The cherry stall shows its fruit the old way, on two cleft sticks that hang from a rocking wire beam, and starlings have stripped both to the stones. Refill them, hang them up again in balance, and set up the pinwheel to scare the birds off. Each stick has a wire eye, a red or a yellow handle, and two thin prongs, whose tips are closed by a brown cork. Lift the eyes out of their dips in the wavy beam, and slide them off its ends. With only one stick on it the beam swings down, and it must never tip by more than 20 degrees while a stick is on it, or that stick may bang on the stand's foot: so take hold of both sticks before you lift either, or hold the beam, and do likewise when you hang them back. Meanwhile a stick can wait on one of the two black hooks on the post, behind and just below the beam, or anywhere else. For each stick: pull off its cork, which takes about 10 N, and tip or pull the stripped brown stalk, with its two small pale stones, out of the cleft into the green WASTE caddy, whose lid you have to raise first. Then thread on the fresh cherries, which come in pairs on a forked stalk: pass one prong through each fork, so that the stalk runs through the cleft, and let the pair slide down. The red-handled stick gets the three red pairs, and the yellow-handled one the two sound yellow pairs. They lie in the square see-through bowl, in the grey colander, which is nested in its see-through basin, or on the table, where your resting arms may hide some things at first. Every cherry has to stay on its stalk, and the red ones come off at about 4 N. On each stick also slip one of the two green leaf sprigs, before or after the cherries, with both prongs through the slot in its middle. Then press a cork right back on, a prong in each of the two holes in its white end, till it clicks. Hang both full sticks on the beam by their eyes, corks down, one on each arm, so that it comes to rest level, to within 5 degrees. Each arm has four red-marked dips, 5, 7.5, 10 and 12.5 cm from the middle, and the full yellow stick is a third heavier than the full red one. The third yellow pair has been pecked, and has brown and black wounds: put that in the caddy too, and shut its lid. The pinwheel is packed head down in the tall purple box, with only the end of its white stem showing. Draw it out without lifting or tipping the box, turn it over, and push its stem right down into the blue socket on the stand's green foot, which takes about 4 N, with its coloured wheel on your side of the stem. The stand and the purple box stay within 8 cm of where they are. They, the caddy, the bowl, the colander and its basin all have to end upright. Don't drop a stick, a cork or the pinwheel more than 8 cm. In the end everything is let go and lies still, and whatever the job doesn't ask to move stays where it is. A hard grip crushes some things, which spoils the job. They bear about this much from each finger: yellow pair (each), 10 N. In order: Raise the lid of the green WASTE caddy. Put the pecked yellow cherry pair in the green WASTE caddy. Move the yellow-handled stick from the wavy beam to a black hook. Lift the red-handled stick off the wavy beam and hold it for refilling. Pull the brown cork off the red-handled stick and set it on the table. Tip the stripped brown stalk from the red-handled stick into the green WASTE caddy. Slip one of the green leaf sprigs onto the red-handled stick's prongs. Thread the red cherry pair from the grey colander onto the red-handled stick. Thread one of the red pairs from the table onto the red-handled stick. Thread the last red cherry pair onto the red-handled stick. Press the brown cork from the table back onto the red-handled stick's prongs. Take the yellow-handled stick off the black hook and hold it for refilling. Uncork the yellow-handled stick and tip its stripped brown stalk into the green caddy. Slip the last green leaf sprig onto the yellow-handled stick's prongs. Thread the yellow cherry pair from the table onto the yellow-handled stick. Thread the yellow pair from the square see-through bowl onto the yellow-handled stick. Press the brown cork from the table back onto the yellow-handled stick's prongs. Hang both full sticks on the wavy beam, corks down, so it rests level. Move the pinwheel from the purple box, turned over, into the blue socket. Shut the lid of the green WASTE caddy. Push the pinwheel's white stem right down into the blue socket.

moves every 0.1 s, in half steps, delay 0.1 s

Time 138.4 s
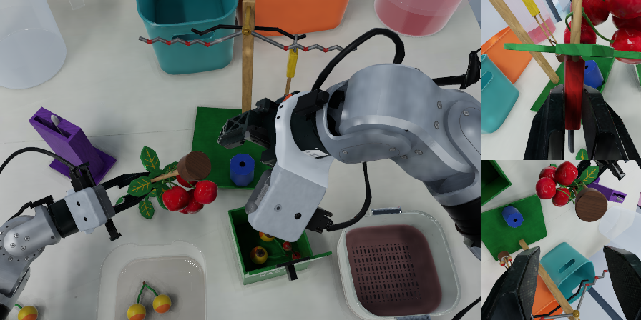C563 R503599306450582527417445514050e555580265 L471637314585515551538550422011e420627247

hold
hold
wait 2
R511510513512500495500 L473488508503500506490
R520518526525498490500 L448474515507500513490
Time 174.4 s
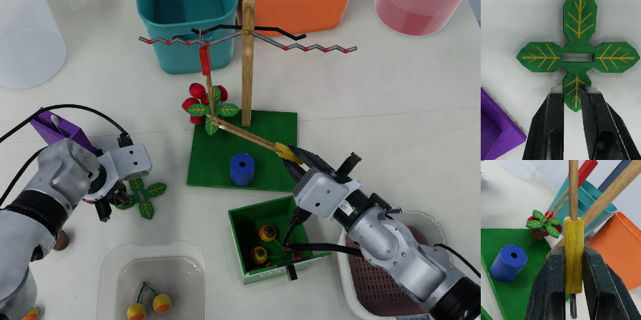C563 R515637322436513575556441558012e570618251 L453672320521597509540500408012e437610272

L500504496
L503456492499498494500
L507408489499498488500
L518372484502494474500
L534362479504492460500
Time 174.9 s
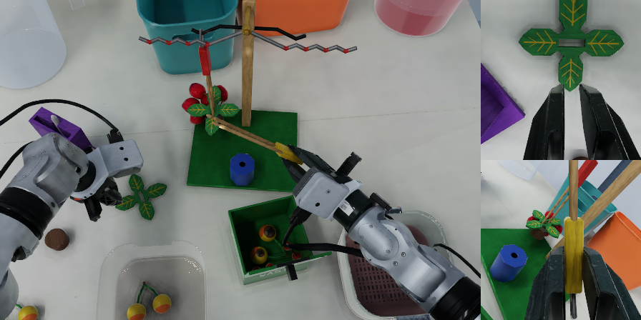C563 R515637322436513575556441558012e570618251 L451661318525597507542496409012e433605270

L545364474504490452500
L553362475504490452500
L564364476504490452500
L573366474504490452500
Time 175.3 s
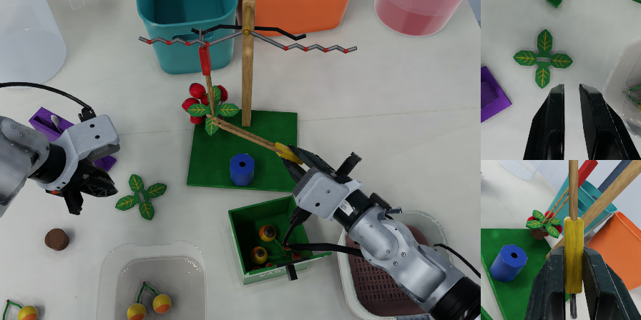C563 R515637322436513575556441558012e570618251 L458639313548587510547484413012e427597264

L583372475504490452500e491482485
L587372476506490452500e497490494
L591372476508490453500
L589372474506490452500
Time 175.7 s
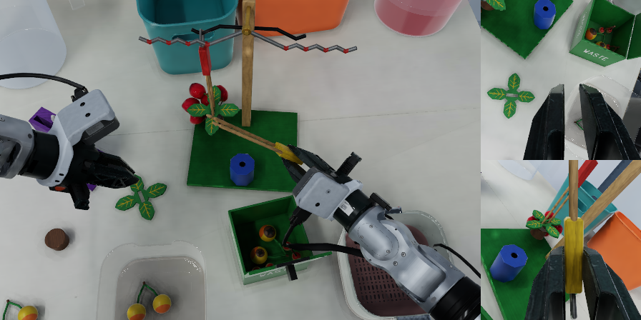C563 R515637322436513575556441558012e570618251 L471619309568572515548472417012e426594263

L572410478505494464500
L549444486504498478500
L531470495505498488500
L524482496505500490500
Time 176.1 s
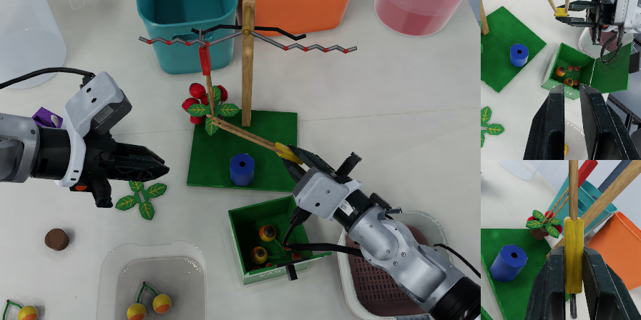C563 R515637322436513575556441558012e570618251 L481610306576562517547466418012e427593263

L522482498505500490500e498492496
L522482498505500490500e499490494
L522484500505498492500
L518486500505500492500
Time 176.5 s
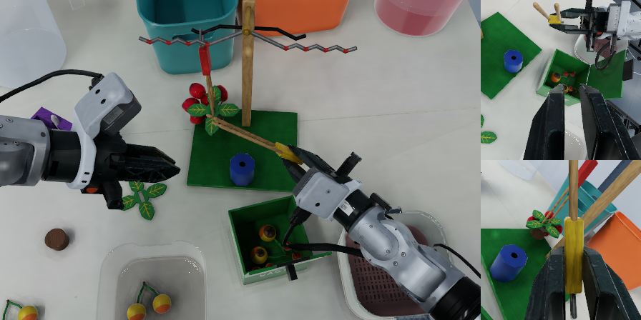C563 R515637322436513575556441558012e570618251 L483609306578560518546464419012e427593264

L512486499505500494500
L508486501505500494500
L506486503504500496500
L506484503504500496500
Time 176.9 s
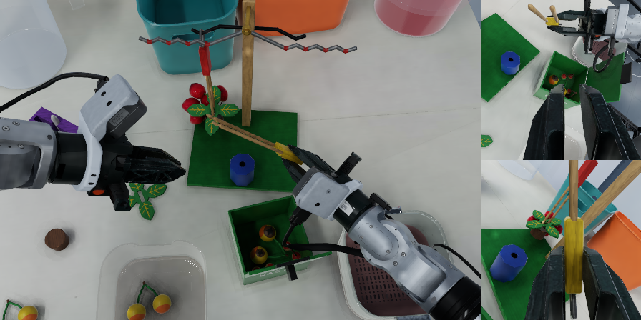C563 R515637322436513575556441558012e570618251 L484609305578559518546464419012e427593264

L506484503506500497500
L504486502504500496500
L502490500
L500494500
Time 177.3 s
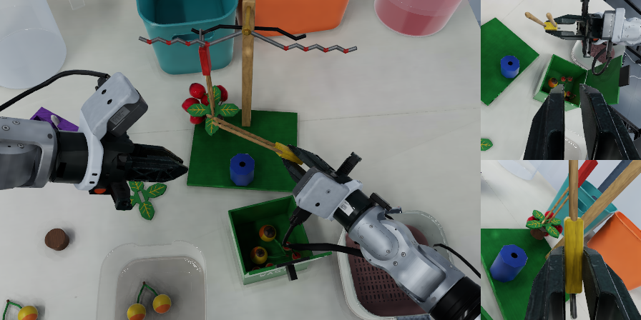C563 R515637322436513575556441558012e570618251 L485608306579558519545464418012e427593264

L500496500
hold
hold
hold
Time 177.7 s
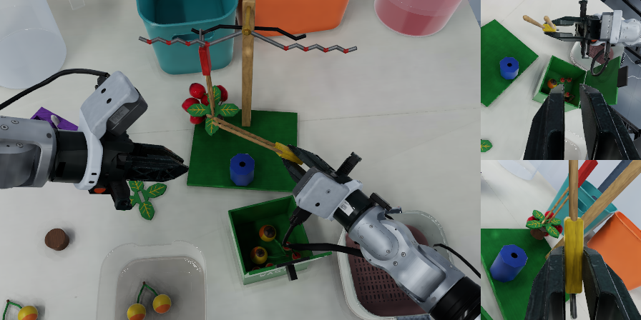C563 R515637322436513575556441558012e570618251 L485607306579558519545465418012e427593264

L473514506501502510520
L447528511500504518520
L428540518502504526512
L434556520499504528507
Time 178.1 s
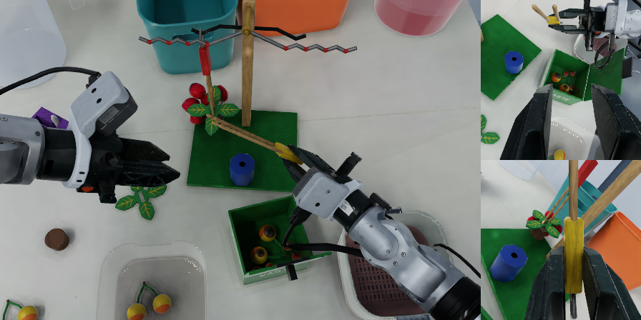C563 R515637322436513575556441558012e570618251 L479610306576562517545468417031e426592263

L442568521499506530506
L446576519499506530500
L446578519499506530506
L446580519499506530505
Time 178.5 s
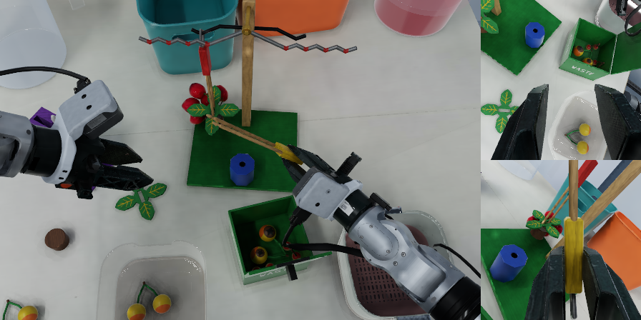C563 R515637322436513575556441558012e570618251 L470621309566574514546475415038e426593262

L448578519499506530500
L452580520499506530500
L454580520499506532500
L456576520499508532500
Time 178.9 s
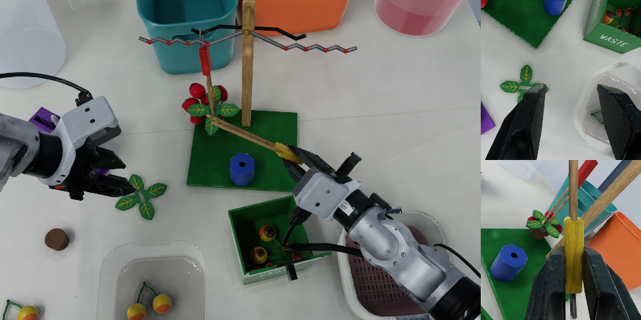C563 R515637322436513575556441558012e570618251 L463634312554583512546483413041e426596264

L460578520499508532505
L462582523499508534505
L468574519499506530500
L468572521501506532500
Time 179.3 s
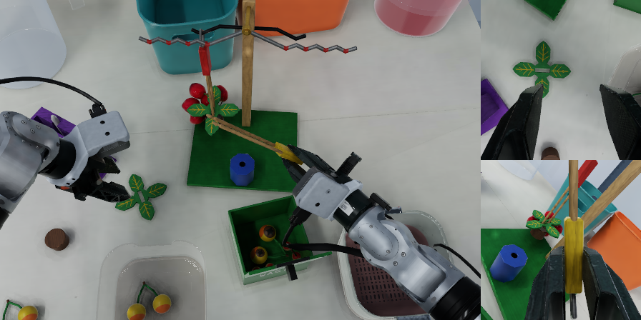C563 R515637322436513575556441558012e570618251 L458647316540591509543490410045e430600267

L468570519501506532500
L472568518499506530500
L475548512500504522500
L481540506501502514500
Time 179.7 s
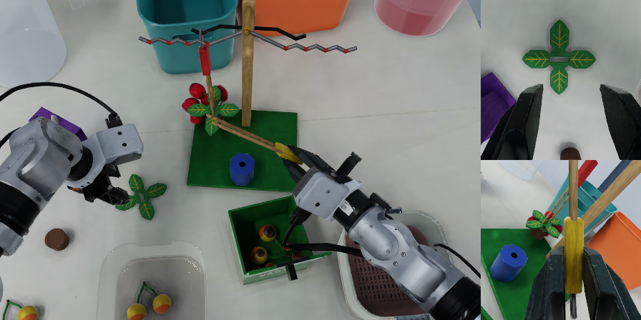C563 R515637322436513575556441558012e570618251 L455657319527596508541496409045e433604270

L486536503499500510500
L492536501499502508500
L492530501499502506500
L490526501499500506500
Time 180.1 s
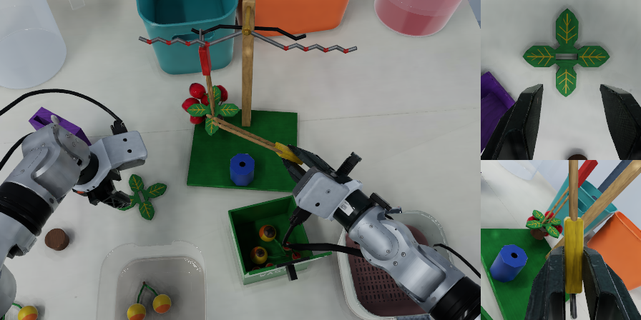C563 R515637322436513575556441558012e570618251 L454663319524597508540497409045e435606271

L492524501499500506500
L492522501499500506500
L490522499499502506500
L492522499499502506500
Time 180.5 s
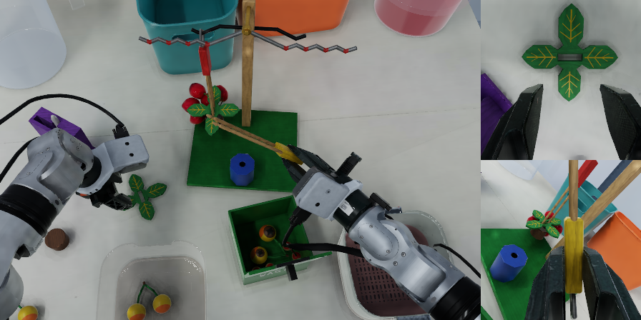C563 R515637322436513575556441558012e570618251 L454666320523597508541498409045e436608272

L492516497499502506500
L492510497
L492506497
L492506497
